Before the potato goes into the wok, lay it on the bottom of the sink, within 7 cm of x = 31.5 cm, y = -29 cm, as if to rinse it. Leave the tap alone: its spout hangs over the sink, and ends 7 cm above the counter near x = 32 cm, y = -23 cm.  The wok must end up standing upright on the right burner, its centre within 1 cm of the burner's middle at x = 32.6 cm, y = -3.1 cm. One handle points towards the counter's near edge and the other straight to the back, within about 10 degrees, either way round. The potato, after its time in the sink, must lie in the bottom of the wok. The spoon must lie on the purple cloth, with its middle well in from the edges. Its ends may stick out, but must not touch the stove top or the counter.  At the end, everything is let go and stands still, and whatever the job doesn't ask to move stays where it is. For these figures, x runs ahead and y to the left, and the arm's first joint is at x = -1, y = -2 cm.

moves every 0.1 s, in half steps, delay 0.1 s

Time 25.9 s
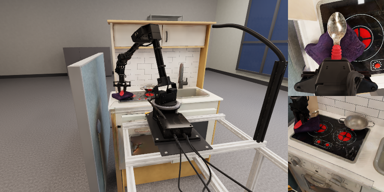C519 R465564455498600502400498496022

R499510494
R497510495
R499508496
R501506496
R501504496
hold
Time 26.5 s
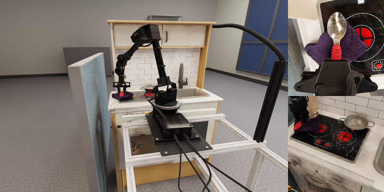C519 R465566454499600501400499496022

hold
R500498500500500500535
R498494500500500502535
R502478500500502500524
R502460502500502500505
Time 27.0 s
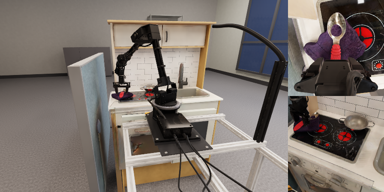C519 R465566454499600501400499496052

R514454512500518500500
R522454524502534502500
R531466535504538503500
R540478541502540502500
R546488542500542502500
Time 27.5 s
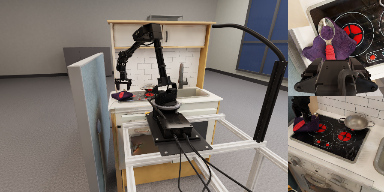C519 R468561456500600499401500516055

R548490542500542502500
R548494542500542500500
R546494542500542500500
R546494540500542502500
R546494540500542502500
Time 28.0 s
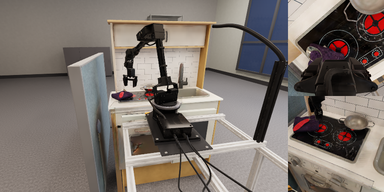C519 R478558466499600501412498548055

R548498540500542500500
R548498540500542500500
R548500538498542500500
R548500538498542502500
R532498526500526502500
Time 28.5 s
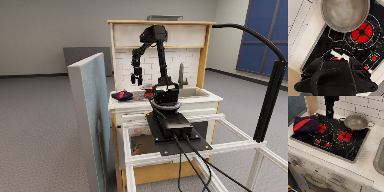C519 R487557475499600502434498576055

R531504521500524500500
R529506523500526500500
R529506523498526502500
R522504514498516502500
R515508508500508502500
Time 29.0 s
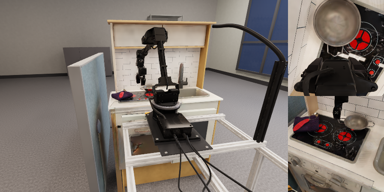C519 R493559480499600502450498587055

R511510508
R511512508
R511514506
R511516506
R511514506
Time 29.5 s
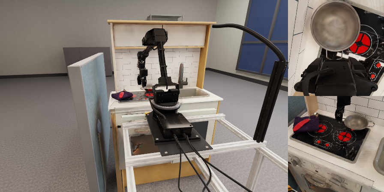C519 R495561481499600501452499588055

R509510506500504500500
R510504504
R507500505
R507500505
R506500503
R506498503
R506500503
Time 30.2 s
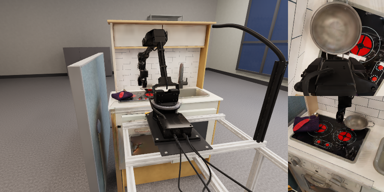C519 R496563481499600501453499588055

R504498503
hold
hold
hold
R496512497
R496522497498502500500
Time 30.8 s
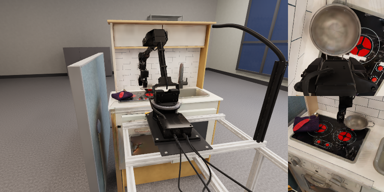C519 R496563482499600501454499589055

R494522497
R494514497
R494510497
R494514497
R493518495
